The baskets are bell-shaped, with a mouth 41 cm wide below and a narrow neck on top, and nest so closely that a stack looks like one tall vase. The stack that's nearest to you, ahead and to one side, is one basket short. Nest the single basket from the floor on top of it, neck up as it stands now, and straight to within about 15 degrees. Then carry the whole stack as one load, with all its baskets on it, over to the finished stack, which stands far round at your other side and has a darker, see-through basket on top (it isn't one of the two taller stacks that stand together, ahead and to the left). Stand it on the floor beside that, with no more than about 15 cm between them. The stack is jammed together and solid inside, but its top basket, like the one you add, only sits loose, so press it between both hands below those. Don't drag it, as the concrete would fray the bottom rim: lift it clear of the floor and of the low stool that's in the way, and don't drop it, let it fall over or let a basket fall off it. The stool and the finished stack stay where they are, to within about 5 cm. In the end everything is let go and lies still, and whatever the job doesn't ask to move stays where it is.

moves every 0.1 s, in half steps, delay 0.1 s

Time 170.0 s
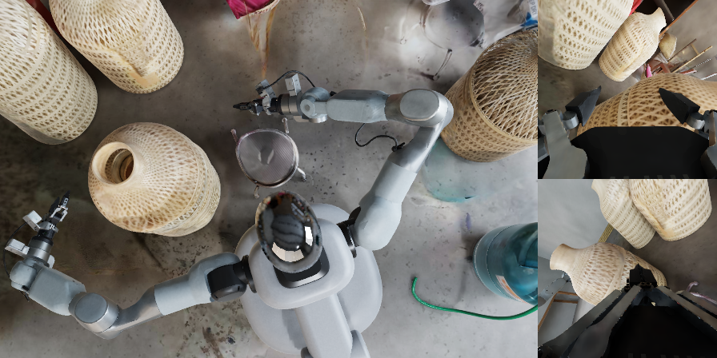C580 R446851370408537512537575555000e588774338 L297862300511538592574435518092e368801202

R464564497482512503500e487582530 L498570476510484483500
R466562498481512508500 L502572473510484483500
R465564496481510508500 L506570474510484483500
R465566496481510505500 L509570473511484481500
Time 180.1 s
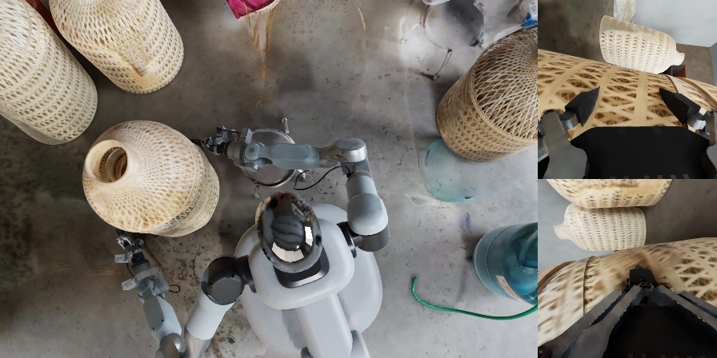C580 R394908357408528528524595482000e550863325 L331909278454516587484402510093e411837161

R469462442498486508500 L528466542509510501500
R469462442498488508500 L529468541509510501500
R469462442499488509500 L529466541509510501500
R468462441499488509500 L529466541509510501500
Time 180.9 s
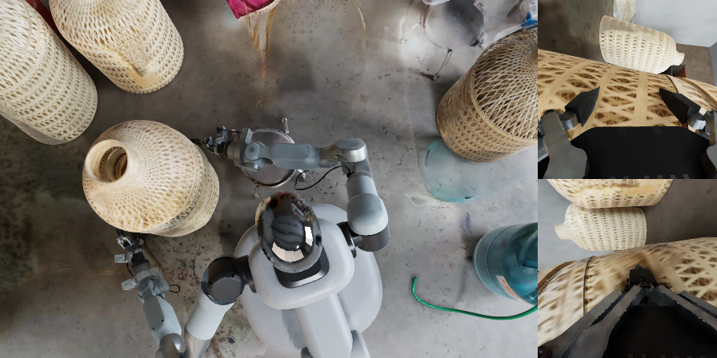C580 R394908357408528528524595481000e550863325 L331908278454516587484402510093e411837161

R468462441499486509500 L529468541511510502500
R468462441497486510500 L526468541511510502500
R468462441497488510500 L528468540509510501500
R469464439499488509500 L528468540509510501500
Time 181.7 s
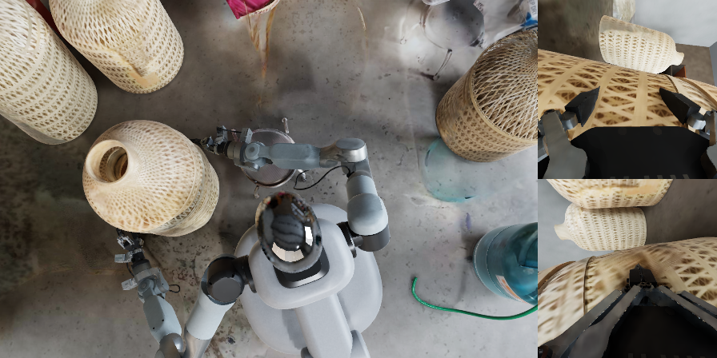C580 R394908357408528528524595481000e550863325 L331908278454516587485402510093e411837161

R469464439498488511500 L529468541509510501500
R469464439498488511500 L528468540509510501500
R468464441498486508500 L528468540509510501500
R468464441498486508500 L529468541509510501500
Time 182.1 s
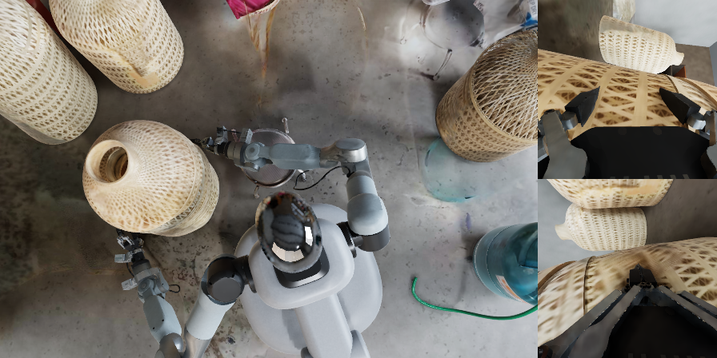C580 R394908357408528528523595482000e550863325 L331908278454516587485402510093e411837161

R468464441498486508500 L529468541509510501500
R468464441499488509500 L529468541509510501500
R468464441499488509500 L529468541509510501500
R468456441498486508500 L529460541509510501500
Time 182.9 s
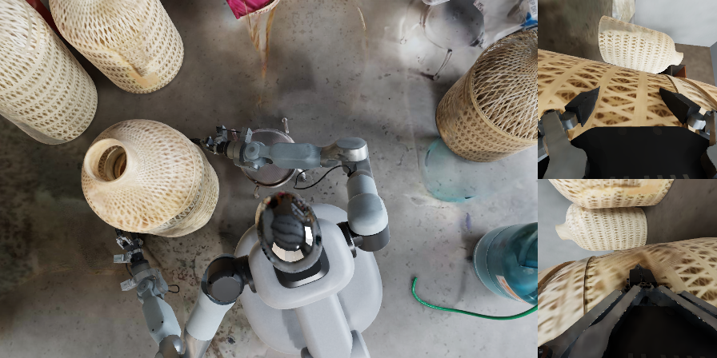C580 R394905356408528528524595481000e551862326 L331905278454516587485402510093e412834159

R470402445499486509500 L532408545509512501500e518488485
R474378447499488509500 L536384545511512502500
R477358449499488509500e505492508 L538366546511512502500
R479362453500488512500e505498503 L539370551511512502500
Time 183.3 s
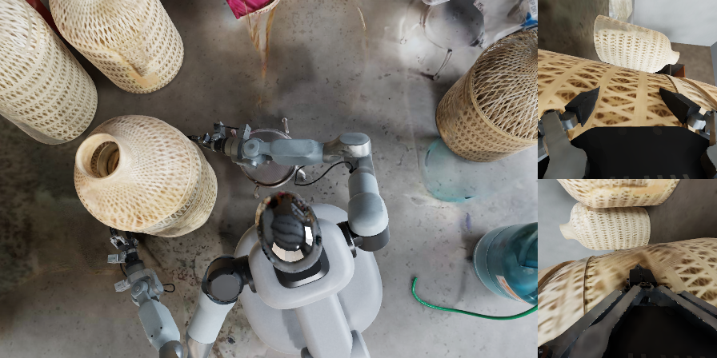C580 R394892357409530528525595481000e553859329 L331892278455517587484402511093e416830155

R484380456500490512500 L542388555511512502500e523496488
R493408461500490507500 L547410561509514501500e524514496
R495410465501490510500 L550414565511516502500
R502418473501492510500 L554420574510518503500
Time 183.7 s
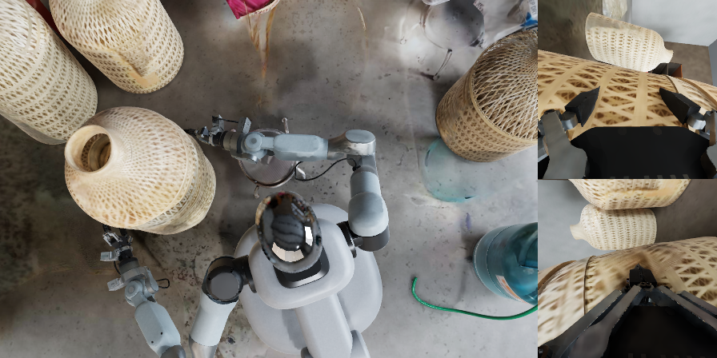C580 R396877359409529529524595481000e556857331 L332877281455516588484402510093e420827152

R505428475500494507500e513502498 L557430576508518502500
R516440484500496507500e521506492 L564440587508518502500e495532513
R526442492501496510500 L570444598509520501500e493544519
R523448493502496508500 L571448596509520501500
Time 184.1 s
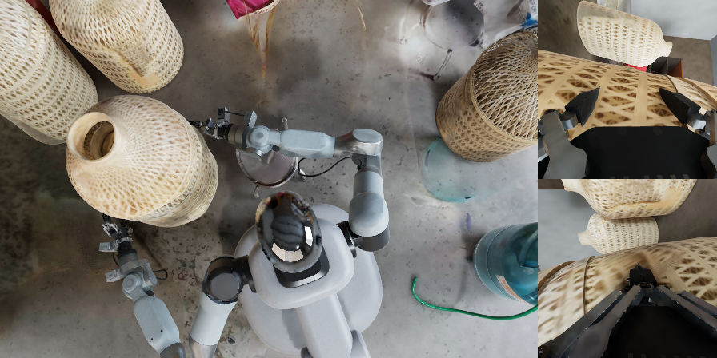C580 R403870365410528533523595480000e561856331 L336870290459516590485402511093e419829154

R524454491500496507500 L570454593508520502500
R527460493500496507500e528512484 L573460597508520502500
R530464497500498507500e528516480 L579464598509520501500e474540531
R528466496500498507500 L578466596509520501500e478546533
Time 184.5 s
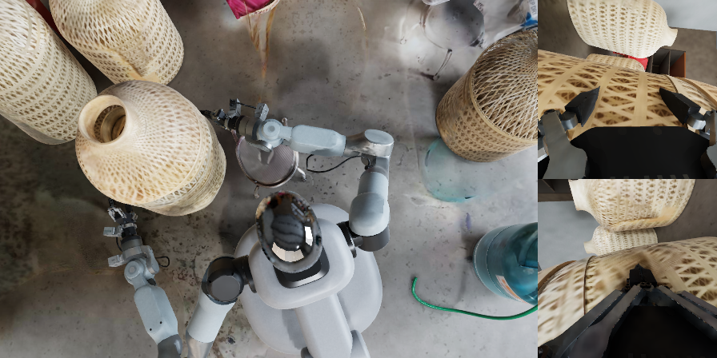C580 R414868374412528538521595479000e569856329 L342868303464516592486402511093e414833158

R527464493502496508500 L577464593509520501500
R527466493502496508500 L577462593508522502500
R530466492500498507500e529510478 L581462590508522502500
R529466490500498507500e529514475 L582464589507522500500e472534539
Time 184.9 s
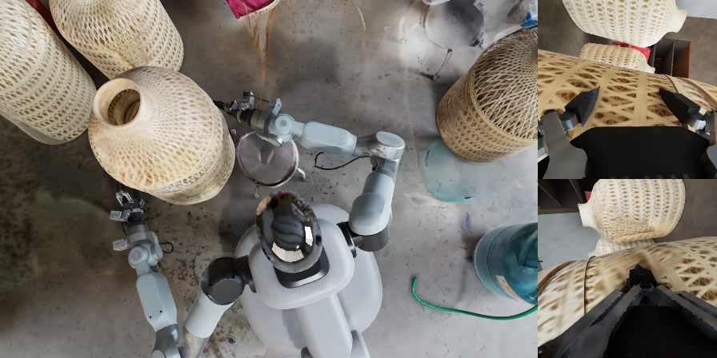C580 R426868383415528544520595477000e577856327 L350868317471516594487402512093e408840164

R528466491502498508500 L581466586507522500500e477538542
R528466491502498508500 L582464584509522501500
R528466489502498508500 L582466582509520501500
R525470485503498507500 L581468579507520500500
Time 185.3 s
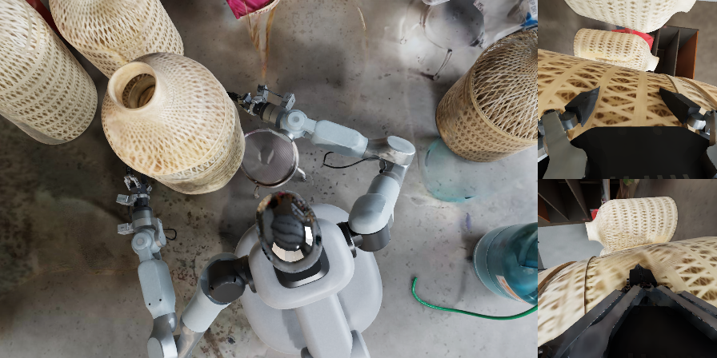C580 R438867391418528551518595476000e585856322 L358868330478516596487402513093e402845172

R528470484503498507500e526512471 L585468576507522500500
R528468484500498507500e524514468 L585466576507522500500e480532549
R526470483500498507500 L582468573507520500500e486538550
R527468481502498508500 L586468570509522501500
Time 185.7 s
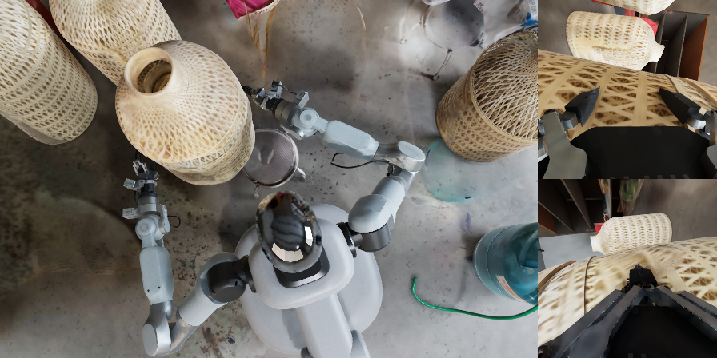C580 R451868397423528557516595475000e592857317 L366868343485516598488402514093e396849181

R527470481502498508500 L589468569507522500500
R527470481503500507500 L588470567507522500500
R528468480503500507500e524508468 L590470563507522500500e493532551
R528468477502500508500e523512462 L591470562508522498500e498534555
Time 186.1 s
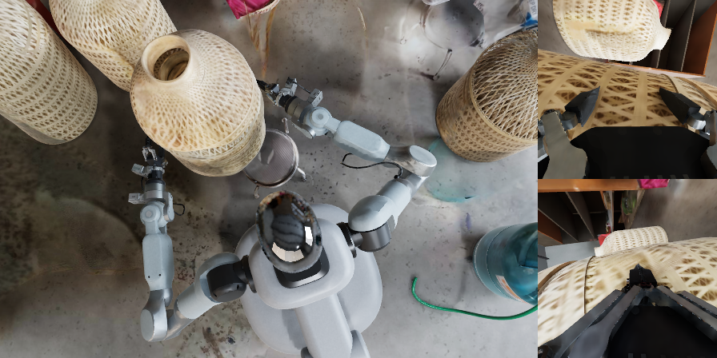C580 R465868402428528563514595474000e600854313 L376868355493516599490402515093e393853191

R528468480502500508500 L592472560508522498500
R528470480503500507500 L595470559508522498500
R531470479503500507500 L599470557508524498500
R531470479503500507500e526500464 L598470554507524497500
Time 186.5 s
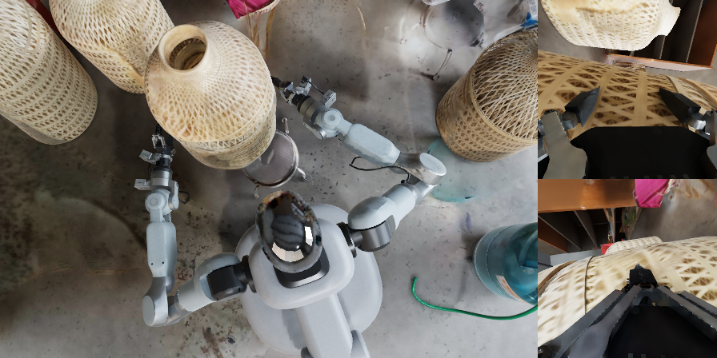C580 R479867405433528569511595472000e606854306 L386868366501515599491402516093e392859201

R530472476503500507500e522506459 L599470552507522497500
R532472475503502507500 L600470551508522498500
R530470476504502505500 L604472548508524498500
R532470475504500505500 L606470545507524497500
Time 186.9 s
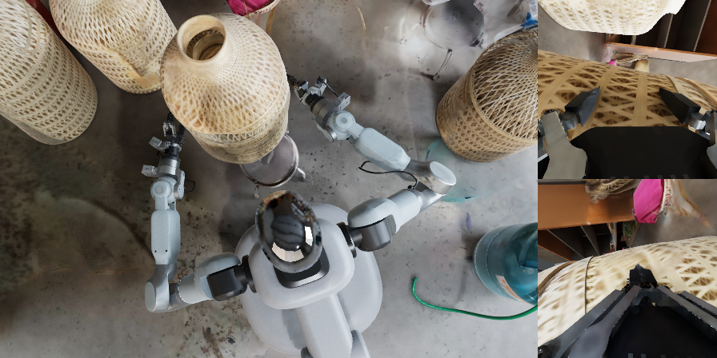C580 R493867407439528575509595471000e613852298 L397868376510516598492402516093e392863211

R533470473503500507500e527494455 L607470543507524497500e518528555
R534470474504502505500e520502451 L608472541507524497500e521530555
R532470470504502505500 L607474539507522497500
R533470468504502505500 L611472536507522497500
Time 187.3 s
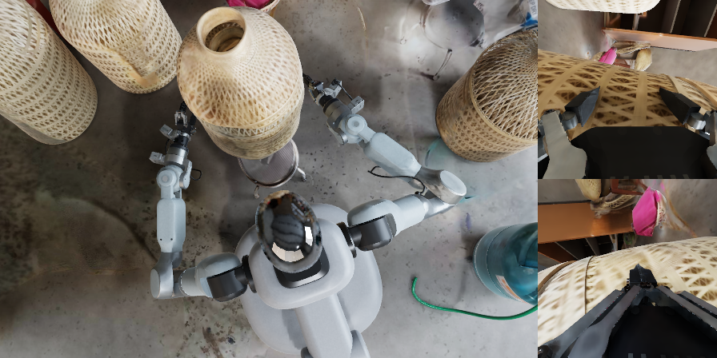C580 R507867406446528579507595471000e619849290 L409868385519516597494402517093e394867221

R534470471506502506500 L613472533508524495500
R535470469506502506500e518496446 L615472529508524495500
R535472465504502505500e513504435 L617472526507524497500
R534470467504502505500 L616470525507524497500
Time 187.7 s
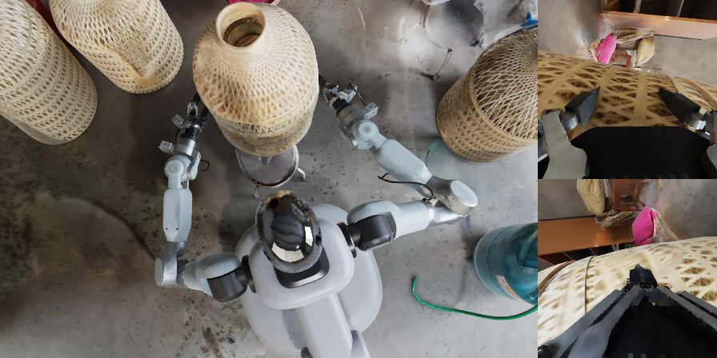C580 R522867405453528584504596471000e625845281 L422868392528516595495402518093e397870230

R530470465504502505500 L616470520507522497500
R531468463505502503500e508498435 L620470518508522495500e534520544
R533470464505502503500e499510427 L622470515508524495500e534520544
R531468463506500506500 L621470512508524495500
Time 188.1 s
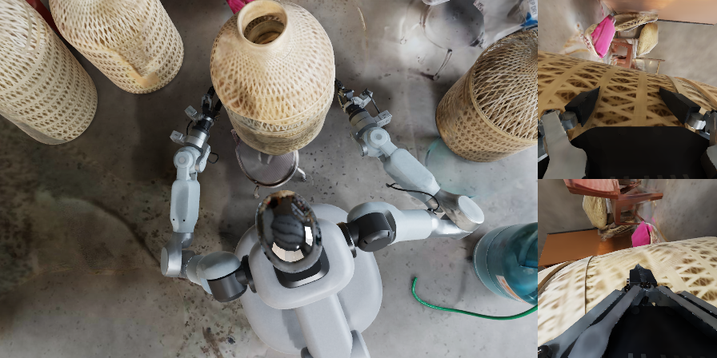C580 R537867401461528588501595470000e627843268 L436868397536516592497402518093e401872238

R529470459505500503500 L620470509507522497500
R528468461505502503500 L621470505507522497500
R526468460507500504500e484510425 L621470500508522495500
R526466460507500504500e480514420 L622470498506522494500
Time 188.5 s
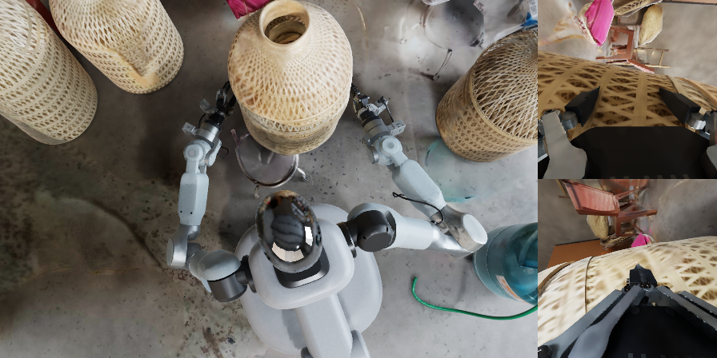C580 R551867396468528591499595470000e627842254 L450868400543516589498402518093e405874245

R527470463505500503500 L624470495506524494500
R524468461506500501500 L623466492508522495500e539514533
R522468459508500502500 L621466488508522495500e541514529
R521466461507498504500 L621468484506522494500
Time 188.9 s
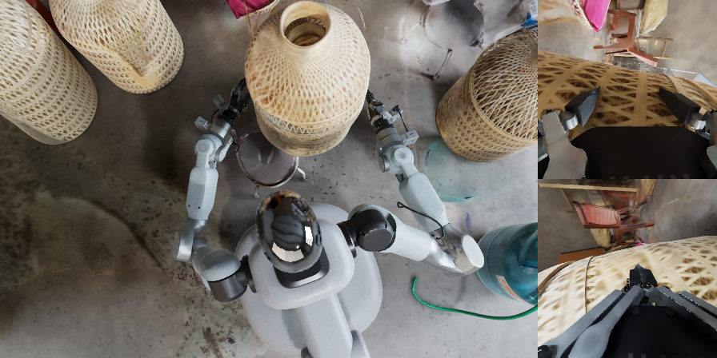C580 R565867390475528593496595471000e623843238 L465868402550516585500402518093e410876250

R519468460505498503500e472496434 L621468481505520496500
R520468458506498501500e467498434 L623466478506520494500
R519468460508498502500 L621466477506520494500
R516468461508498502500 L621466472508520495500
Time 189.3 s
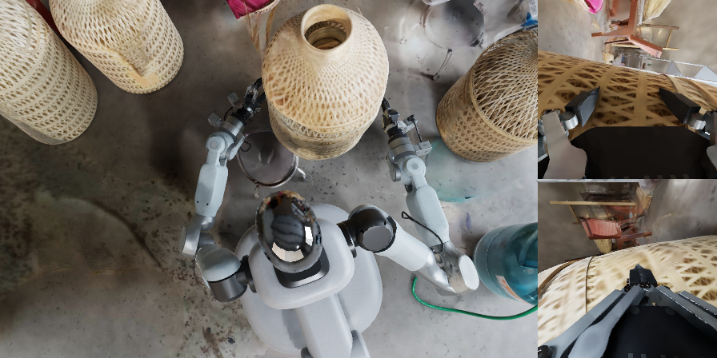C580 R578867382481528594494595471000e618841224 L479868401556516581501402519093e415877254

R516468461506498501500 L621464470508520495500
R514468462506496501500 L619466469506520494500e512498523
R513466463508496502500 L618464466506520494500e510496522
R514468464508496502500e462494454 L620464460506520494500
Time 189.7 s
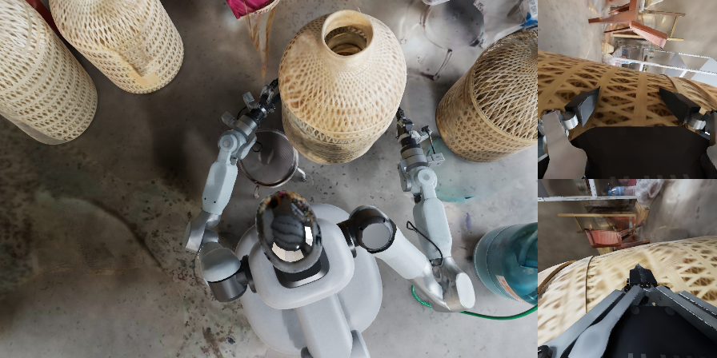C580 R591867374487528595493595471000e612837213 L493868399561516578502402519093e418877257

R516472465505496503500e462496459 L622468456506520494500
R519472465506498501500 L622466452506520494500
R516472465508496502500 L620466448506518494500e513498517
R513472466508496502500 L618466447506518494500e508496519
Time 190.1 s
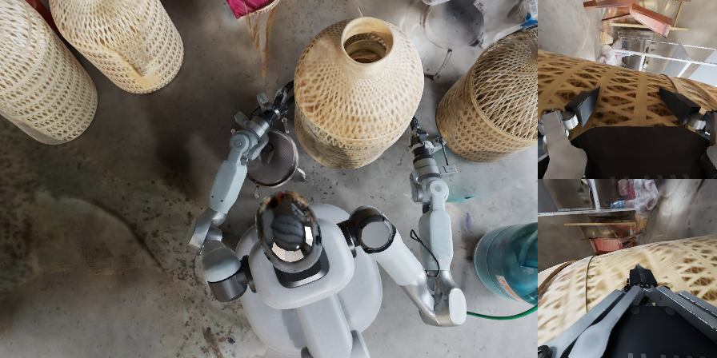C580 R603867365492527596491596472000e604834203 L507868396564516575503402519093e421878259

R516474465506496501500 L618464443506520494500
R513472466506494501500 L617464442506518494500
R514474469506494501500 L618464440506518494500
R514476469506494501500 L617468437504520493500e514496520
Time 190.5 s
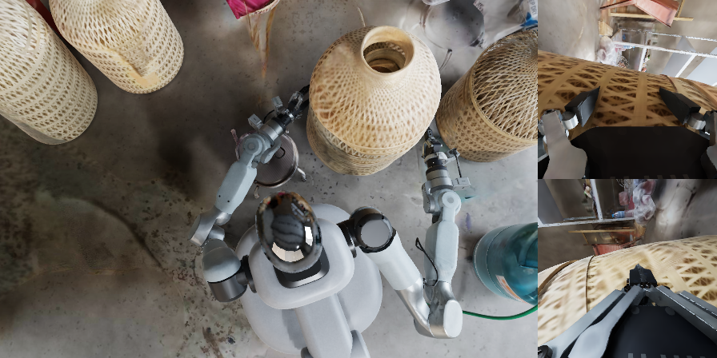C580 R615867356496527596490596472000e599829197 L520868391568516572503402518093e423878261

R514476469507494504500 L613468435503518495500e507494523
R511478469507494504500 L612466434506518494500
R513482470506494501500e498462487 L611470431506518494500
R513486470506494501500e506456490 L610476428504518493500
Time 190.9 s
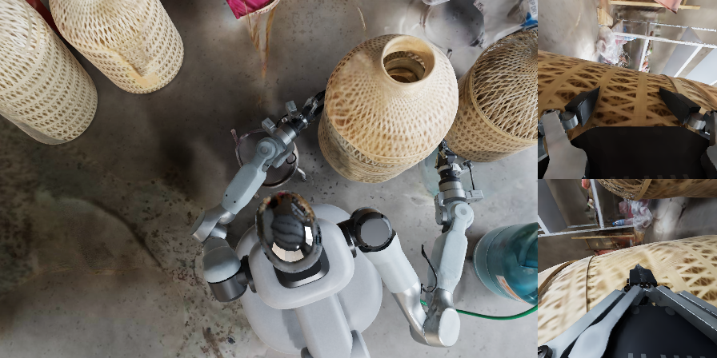C580 R626867346500527596488596473000e595825192 L533869385570516569504402518093e425877264

R509492473505494503500 L607478431504518493500e516498516
R500498481505492503500 L596486436504516493500e508494519
R494504487505492503500e516474505 L590490439504516493500
R485512494507490504500e525472508 L579502445504514493500
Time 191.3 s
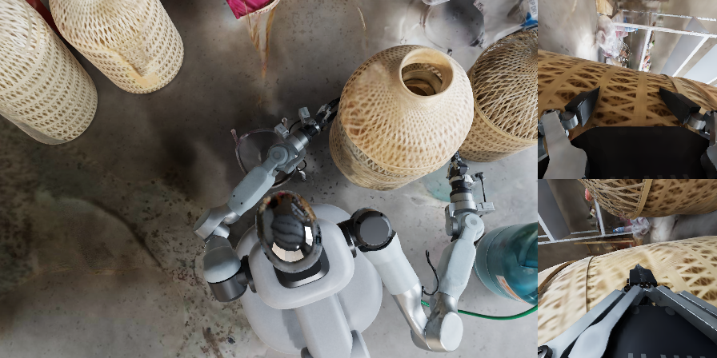C580 R637870338503527596488596473000e595819190 L544871378573516567505402518093e427878265

R482522499505490503500 L574508446504514493500
R475538503505490503500 L566524451501512494500e510502503
R473546510507490504500e529510522 L564534455501512494500e509500505
R468544514506490506500e538500525 L559532456504512493500
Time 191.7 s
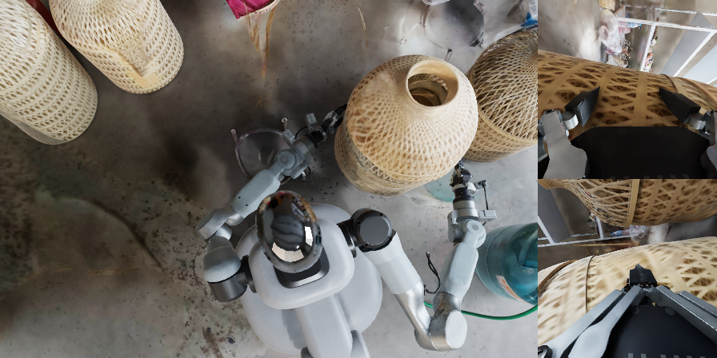C580 R642879333505527596488596474000e597818192 L550881375574516566505402518093e429879264

R462550517504488505500 L555534458504512493500
R463554520504490505500 L555540458502514492500
R461554523506490506500e529528529 L553540462501512494500
R460552525507490504500e533524534 L554536465502512492500
